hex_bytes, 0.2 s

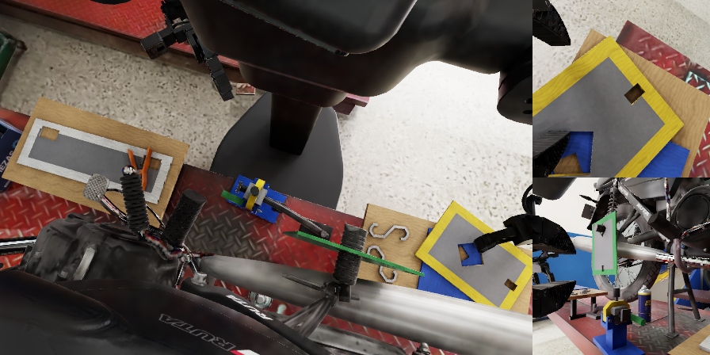R -92 694 321, 45 0 -89, 0 100 0, 35. L 573 809 -27, 12 95 -30, -98 7 -18, 104. Camera 926, 0 99 17, 100 0 0

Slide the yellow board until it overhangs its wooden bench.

800800800800800800AB57C87198077BF8168CF000
